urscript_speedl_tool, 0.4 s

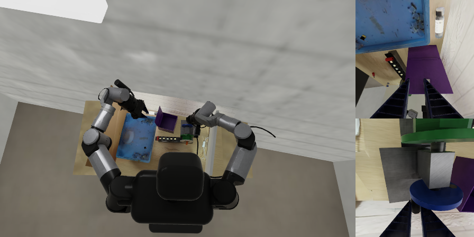R 108 1272 364, -17 99 0, -99 -17 4, 17. L -192 1166 388, 40 91 -10, 29 -2 96, 27. Camera 1362, 1 95 30, 100 -1 0

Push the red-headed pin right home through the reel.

speedl(in_tool([0.000, 0.000, 0.000, 0.00, 0.00, 0.00]), a=5) # right
rq_move(255) # right
speedl(in_tool([-0.028, -0.134, 0.061, 0.19, 0.05, 0.10]), a=5) # left
rq_move(185) # left
